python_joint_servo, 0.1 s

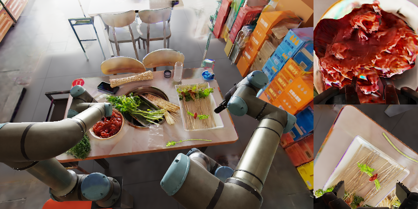R joints 49 -117 122 -98 -75 -77, 367 -355 260, 20 16 -97, -61 79 0, 87. L joints 88 -81 124 -133 -106 5, 447 354 56, -3 -26 -97, 11 96 -26, 40. Camera -142 2 1067, 56 0 -83, -4 -100 -3
right.servo_j([0.860, -2.044, 2.124, -1.718, -1.317, -1.349])
right.gripper.move(0.087)
left.servo_j([1.538, -1.411, 2.168, -2.313, -1.845, 0.095])
left.gripper.move(0.040)

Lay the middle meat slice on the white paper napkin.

left.gripper.move(0.000)
